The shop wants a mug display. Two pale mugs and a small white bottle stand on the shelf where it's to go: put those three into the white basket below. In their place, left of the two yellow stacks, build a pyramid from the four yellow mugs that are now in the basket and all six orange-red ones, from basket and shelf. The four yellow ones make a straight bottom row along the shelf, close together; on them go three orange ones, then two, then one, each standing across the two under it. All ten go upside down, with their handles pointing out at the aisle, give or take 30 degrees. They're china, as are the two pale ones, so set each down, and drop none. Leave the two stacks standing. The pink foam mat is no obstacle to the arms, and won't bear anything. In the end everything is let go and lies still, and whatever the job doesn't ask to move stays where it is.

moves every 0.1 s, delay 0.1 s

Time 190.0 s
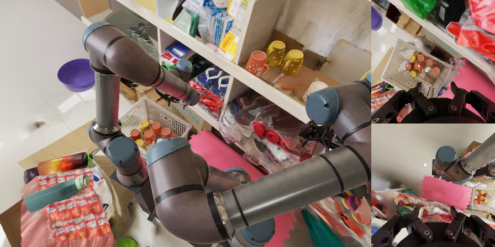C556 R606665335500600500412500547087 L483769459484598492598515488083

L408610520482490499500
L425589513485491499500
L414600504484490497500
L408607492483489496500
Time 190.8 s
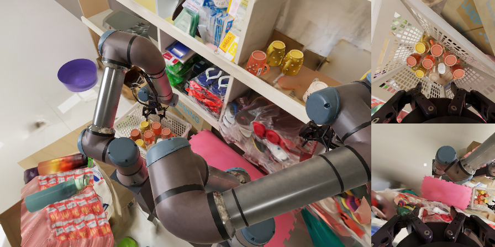C556 R606665335500600500412500547087 L444815462490593464599510500083

L438576466490492493500
L443573461490492493500
L447570458491492493500
L454562460492493494500
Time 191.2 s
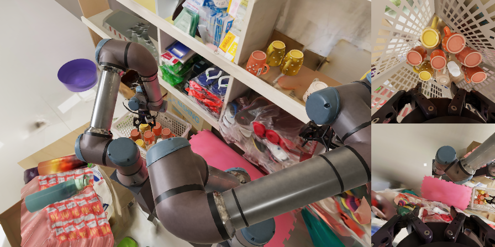C556 R606665335500600500412500547087 L429834454498590456600505506083

L466547467494494495500
L478531478496496497500
L488518487498498498500
L494510494
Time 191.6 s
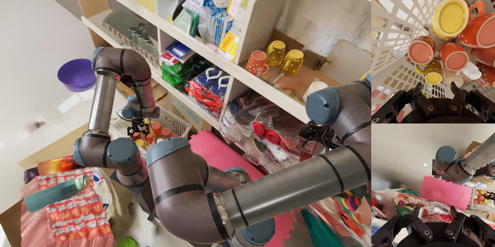C556 R606665335500600500412500547087 L420846446504587451599501511083

L497505497
L499503499
L499502500
hold
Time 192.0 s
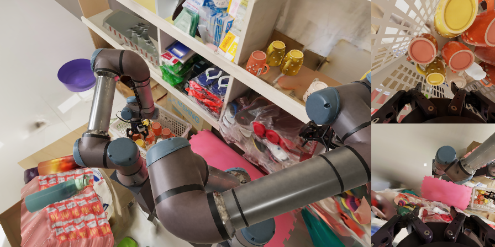C556 R606665335500600500412500547087 L419848444505587450599500511083

hold
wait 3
L500503500500501500505
L500506499500502500505
L500508499501502501505
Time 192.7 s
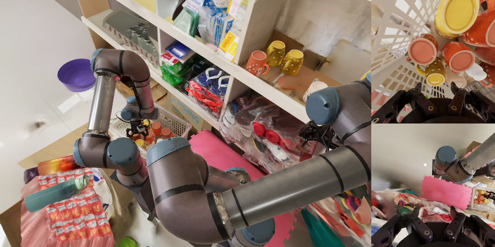C556 R606665335500600500412500547087 L419848445505587450599500511083

L499509499501503501505
L499510499501503501500
L499509499501503501500
L499508500
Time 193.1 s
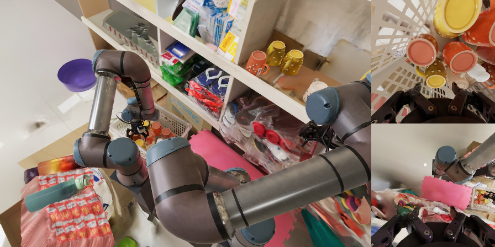C556 R606665335500600500412500547087 L418850444504587451600501509088

L500507500
L500506500
L500506499499500500500
L500506499
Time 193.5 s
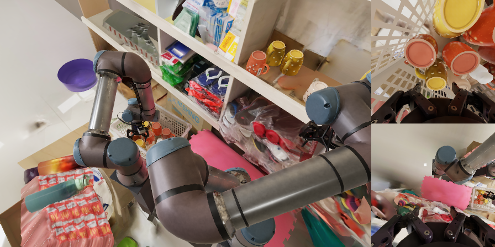C556 R606665335500600500412500547087 L418852444503587451600501508088

L500505499499499500500
L500505499
L500504499500498499500
L500504499
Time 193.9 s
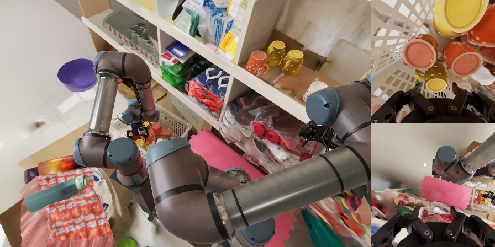C556 R606665335500600500412500547087 L418853444503587451600501508088

L500504499
L500504500500498500500
L500504500
L500504500
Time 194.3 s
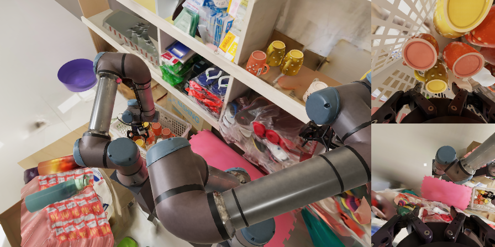C556 R606665335500600500412500547087 L418854444504587451600500510088

L500504499499498500500
L500504499
L500504499
L500503499
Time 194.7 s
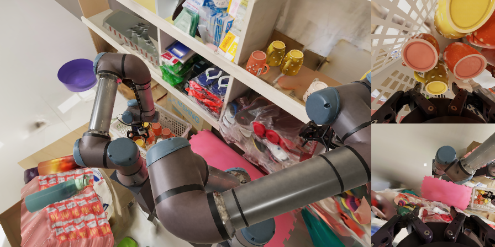C556 R606665335500600500412500547087 L418855444505587451599500511088

hold
hold
hold
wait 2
L500500500500500500460
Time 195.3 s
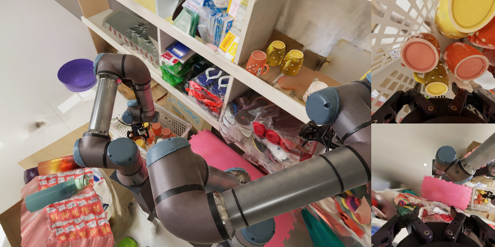C556 R606665335500600500412500547087 L418856444505587450599500511088

L500499500500500500460
L500499500500500500460
hold
L500500500500500500460
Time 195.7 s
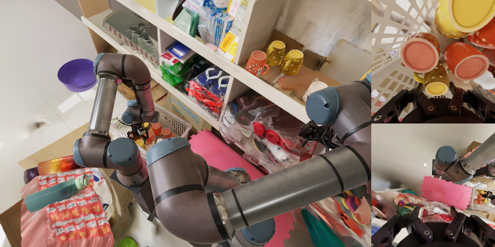C556 R606665335500600500412500547087 L418856444505587450599500511068

L499500500500500500460
L499500500500500500460
L499500500500500500460
hold
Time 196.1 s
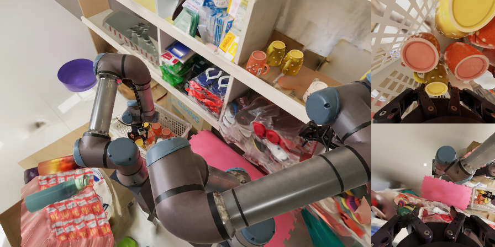C556 R606665335500600500412500547087 L418856444505586450599500512061

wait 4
L500500501
L501499501
L501499501
L502492501
L503484501500500501490
L505476501500499502490
L507470500499499504490
L510464499499498505490
L512460499499498506490
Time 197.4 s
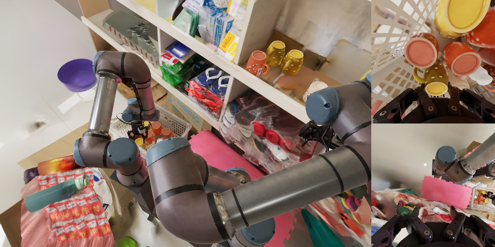C556 R606665335500600500412500547087 L419851444504586450599502512061

L515455497499498507490
L517452496499497508490
L521447494499497509490
L525443492499496509490
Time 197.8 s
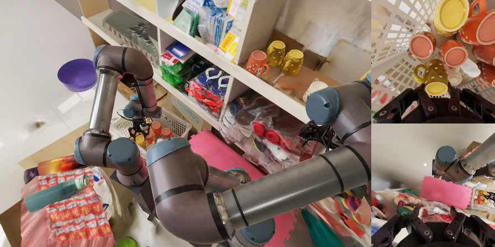C556 R606665335500600500412500547087 L422842444501586449599507513061

L530436489499495509490
L535431486499494509490
L542427481498493508490
L547424478498492507490
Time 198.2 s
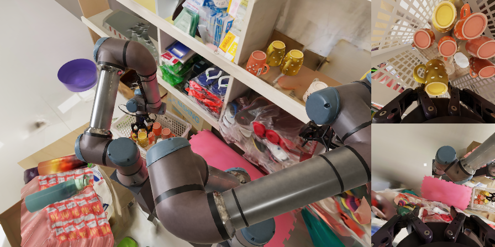C556 R606665335500600500412500547087 L429826442496585448597516517061

L538442481499494505490
L540442479499494504490
L543441477499493503490
L549435474499492502490
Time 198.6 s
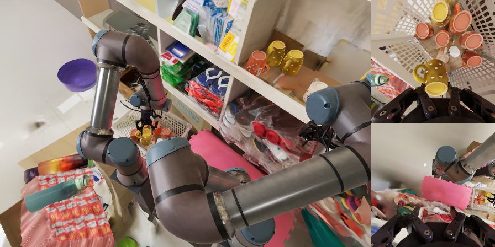C556 R606665335500600500412500547087 L439810437494584447595521523061

L554430472499492502490
L542446477499493501490
L543444476500494502490
L544442475501494502490
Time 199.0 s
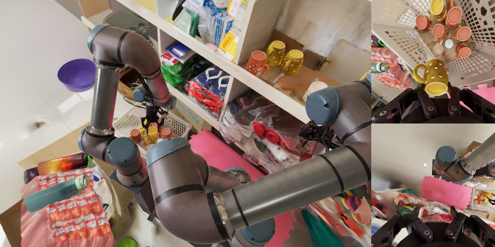C556 R606665335500600500412500547087 L451795432496584446593522528061

L548435473502494502490
L552430470503493502490
L540445476503495502490
L540444474504495502490
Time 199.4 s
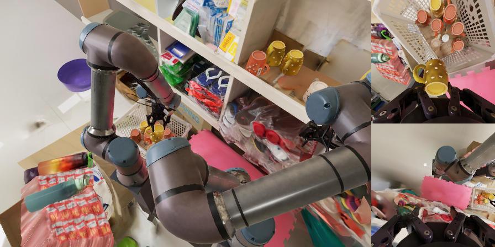C556 R606665335500600500412500547087 L462780426497585447591524533061

L541442473505495501490
L546435470506495500490
L549430468507494499490
L539445474506496499490
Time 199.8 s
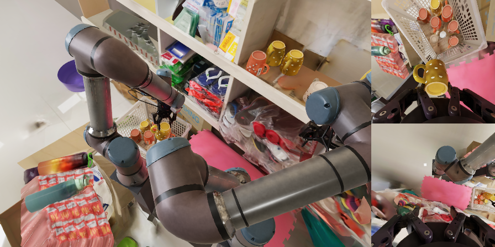C556 R606665335500600500412500547087 L473766420499587451589523538061

L539443473506496498490
L541442472506496497490
L545435469507496495490
L548430466508496493490
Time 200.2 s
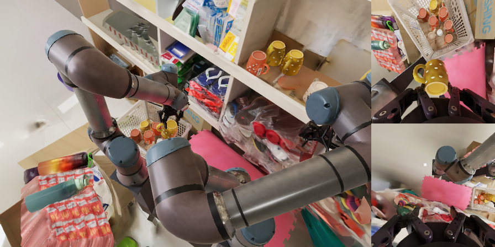C556 R606665335500600500412500547087 L481753415501589455588520542061

L537445472506497494490
L538443471506497493490
L539441470506497492490
L543434466507498489490
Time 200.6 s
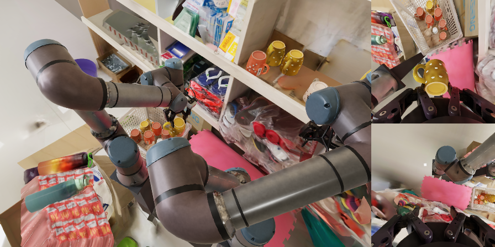C556 R606665335500600500412500547087 L493736407507592461588513546061

L546428463507498487490
L536443470506499490490
L535441469505500488490
L536439467506500487490
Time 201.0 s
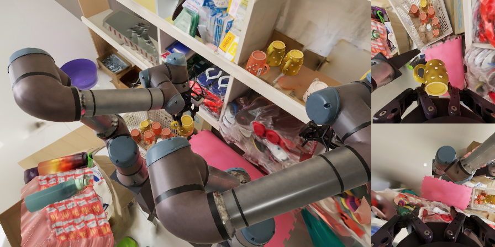C556 R606665335500600500412500547087 L503721400516593467588502548061

L539432464506501485490
L541427461506501484490
L532442470504501487490
L528447472503500488490
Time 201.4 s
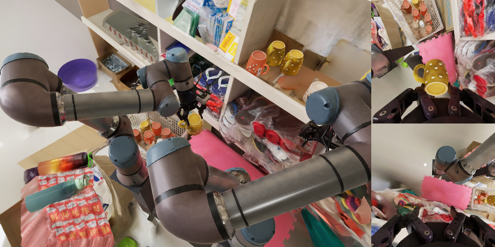C556 R606665335500600500412500547087 L512706392526592472588490547061

L525452475503500489490
L519464481502500491490
L514475487501500494490
L508485492501500496490
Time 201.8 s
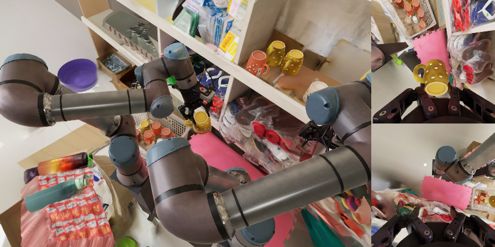C556 R606665335500600500412500547087 L518694386534590474586481547061

L505492496
L503496498
L502498499
L501498500
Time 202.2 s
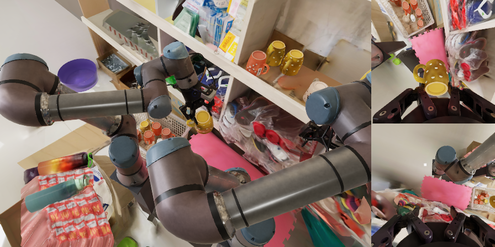C556 R606665335500600500412500547087 L520692384536590475586479547061

hold
hold
hold
hold
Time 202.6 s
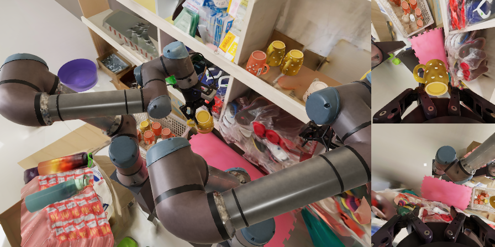C556 R606665335500600500412500547087 L520691384537590475586478547061

hold
L504498501
L516490505499497499490
L534477512499494498490
L557462520499489496490
L581448529498485494490
L603437538498481493490
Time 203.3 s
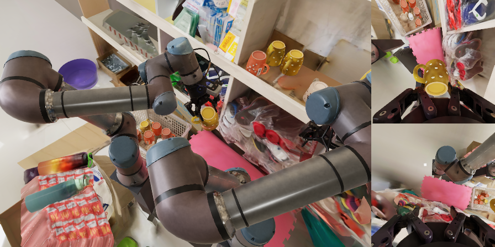C556 R606665335500600500412500547087 L525688386538589475584477549061

L585449532498485494490
L599445538497482493490
L613444544496480491490
L593456536497484493490
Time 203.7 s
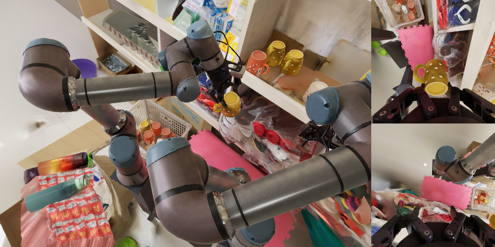C556 R606665335500600500412500547087 L550672396547586481574474562061

L609453543496481491490
L621455549495479490490
L598465540496483491490
L609466547494481490490
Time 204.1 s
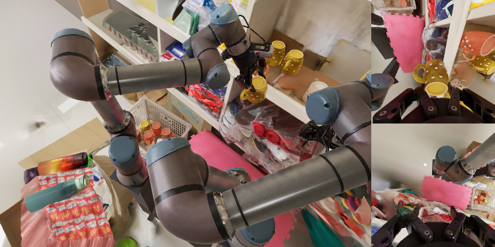C556 R606665335500600500412500547087 L576661406556582486561471574061

L615470551493480489490
L592478541494484491490
L598481545494483490490
L597486545493483490490
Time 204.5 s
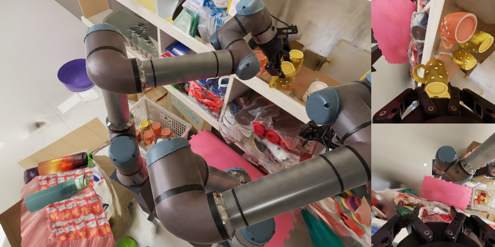C556 R606665335500600500412500547087 L601653418565576492546470583061

L598489547493483489490
L592493545493484489490
L578497539494486491490
L558500529495489493490
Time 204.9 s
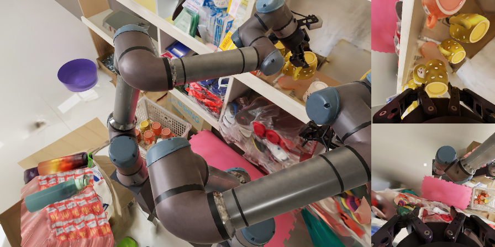C556 R606665335500600500412500547087 L623650429572570497532471590061

L538501519497493495490
L522501511498496497490
L511501506
L506501503
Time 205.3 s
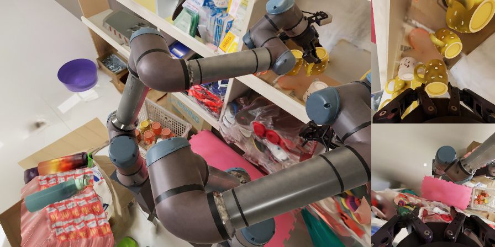C556 R606665335500600500412500547087 L634649435575566500524473593061

L503501501
L502501500
hold
hold
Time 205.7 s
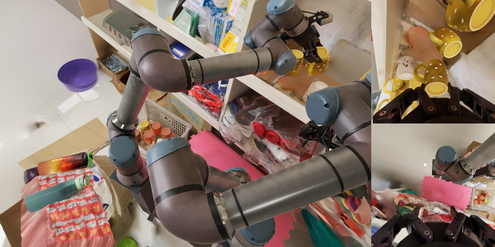C556 R606665335500600500412500547087 L635650435576566500523473593061

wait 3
L501502500499500501490
L505508502498501505490
L510516505496501509490
L515526508494502515490
L516534510492502519490
L515540510490502522490
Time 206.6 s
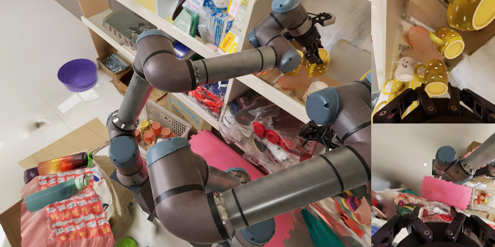C556 R606665335500600500412500547087 L638653436571570498525477594061

L511543510489502523490
L506542508489502523490
L502538506489502520490
L499529504492501516490
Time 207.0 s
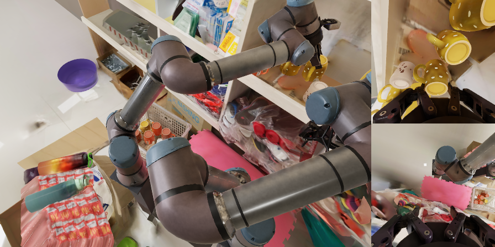C556 R606665335500600500412500547087 L641663439557582490530491595061

L498520503494501510490
L498512502497500506490
L499506501498500503490
L499503501
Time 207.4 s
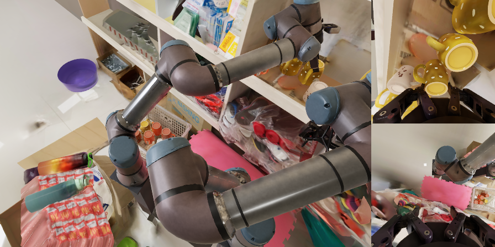C556 R606665335500600500412500547087 L641668439548586485531499595061

hold
hold
hold
hold
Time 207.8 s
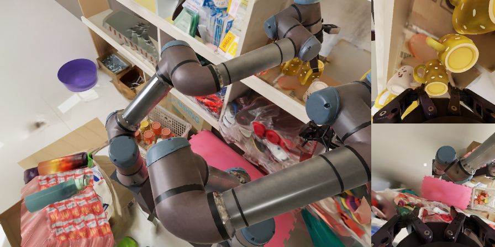C556 R606665335500600500412500547087 L641669439547587484531500595061

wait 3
L500501500
L501502500
L501502500
L501502500
L501503500
L501503500
L500503500
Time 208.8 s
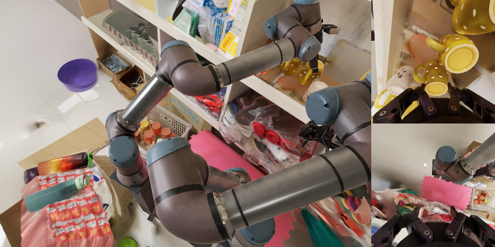C556 R606665335500600500412500547087 L641669440548587484531500595061

L500503500
L500500500
hold
L500499500
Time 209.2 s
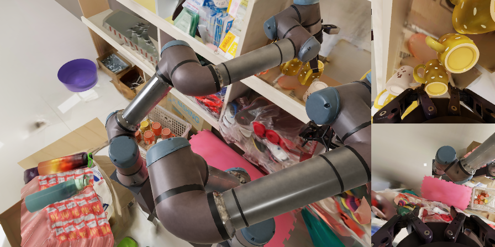C556 R606665335500600500412500547087 L641669440548586484531500595061

L500498500
hold
hold
hold
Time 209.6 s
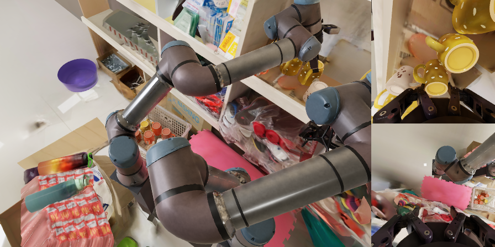C556 R606665335500600500412500547087 L641669440548587484531500595061

hold
L500498500500500499527
L500498500500500499527
L500499500500500499527
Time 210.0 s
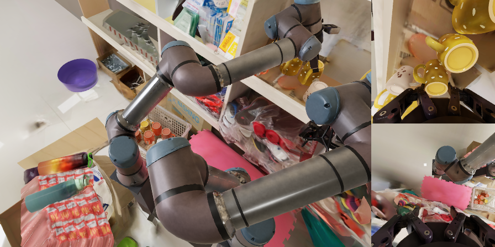C556 R606665335500600500412500547087 L641669440547587484531500595061

L499499500500500500527
L499492497501504498525
L498486495503508497508
L499483490505514494500
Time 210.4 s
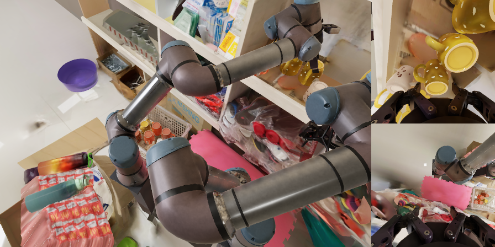C556 R606665335500600500412500547087 L641669439548586484532500595088

L501481487507518492500
L502481484508522490500
L504484482509524489500
L504485481509524489500
